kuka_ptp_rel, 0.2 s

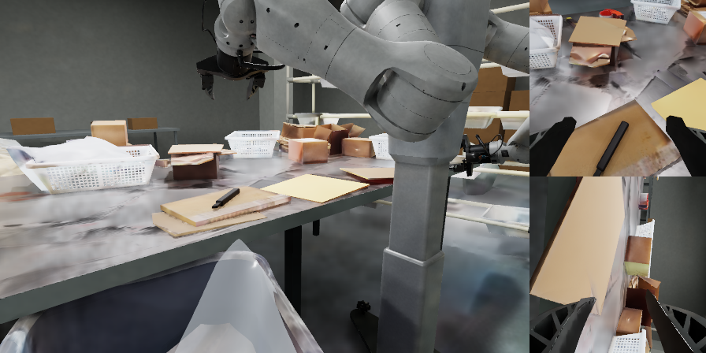R joints -153 -81 133 -90 -95 -44 -55, 116 -415 79, 96 18 -21, 20 9 98, 51. L joints 132 -65 -166 -129 -18 48 -81, 255 398 302, 75 -33 -57, -39 -92 3, 82. Camera -381 778 266, 78 -59 -21, -61 -80 -2

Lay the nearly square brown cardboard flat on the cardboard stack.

R: PTP_REL {A1 -1.02, A2 -0.22, A3 -1.65, A4 2.06, A5 -4.20, A6 0.43, A7 -6.64}
R: GRIP(50.3)
